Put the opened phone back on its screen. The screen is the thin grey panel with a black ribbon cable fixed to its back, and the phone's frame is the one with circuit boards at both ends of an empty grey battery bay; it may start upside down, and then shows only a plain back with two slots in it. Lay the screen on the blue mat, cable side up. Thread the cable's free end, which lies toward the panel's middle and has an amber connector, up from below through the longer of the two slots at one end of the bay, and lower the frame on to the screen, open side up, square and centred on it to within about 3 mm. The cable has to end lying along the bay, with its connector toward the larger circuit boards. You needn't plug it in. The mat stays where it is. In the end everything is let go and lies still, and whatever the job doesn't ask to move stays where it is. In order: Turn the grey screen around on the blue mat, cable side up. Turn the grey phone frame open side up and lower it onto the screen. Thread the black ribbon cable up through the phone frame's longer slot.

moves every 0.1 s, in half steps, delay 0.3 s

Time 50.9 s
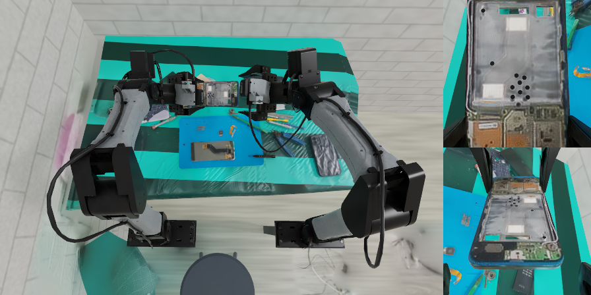C572 R514658340421555528500455589097 L482669346577555534506546411073

R502574464444526442488 L383550386445442516490
R485602447437528426482 L383562384441440514490
R484612437436528414488 L386568380437440512490
R492612435448528402482 L388562382439442510490
R498606438461528397488 L389556384441442508490
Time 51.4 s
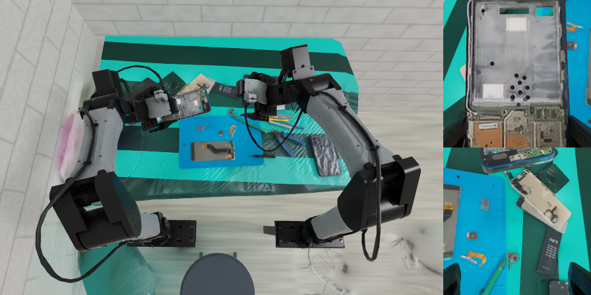C572 R512667335437576516498477597076 L458673331557570542533528410073

R502602436477524392482 L410544402452452505490
R504598436489518389488 L431532417462462503490
R502586440501508402482 L466520442474478500490
R502574442510502414488 L489514459482488499490
R513544461512500441489 L504510470486496497490
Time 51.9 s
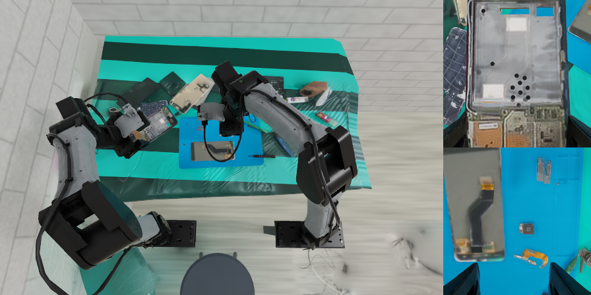C572 R501690322489599497499503600047 L435681315538585538563507422073

R517518481513502463494 L506508474490498495490
R524496502509504479500 L506508476490498495490
R527486512509506485500 L505508478492498495490
R525488510505504486500 L505506480492498497490
R524488508505502488500 L505506484
